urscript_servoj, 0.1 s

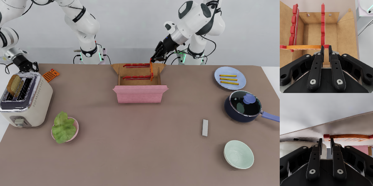R joints -32 19 -39 -131 55 93 23, 311 -682 22, 51 69 -51, -80 59 -1, 21. L joints -23 -27 -15 -142 -48 128 81, 345 50 227, 2 -58 -81, -100 -2 -1, 13. Camera 1052 -32 900, -58 1 -81, 0 100 2
servoj([-0.5516, 0.3356, -0.6802, -2.2908, 0.9631, 1.6150, 0.3966]) # right
rq_move(194) # right
servoj([-0.4021, -0.4694, -0.2579, -2.4806, -0.8298, 2.2356, 1.4158]) # left
rq_move(216) # left

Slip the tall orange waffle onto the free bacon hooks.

servoj([-0.5541, 0.3566, -0.6760, -2.2724, 0.9639, 1.6085, 0.3949]) # right
rq_move(199) # right
rq_move(254) # left
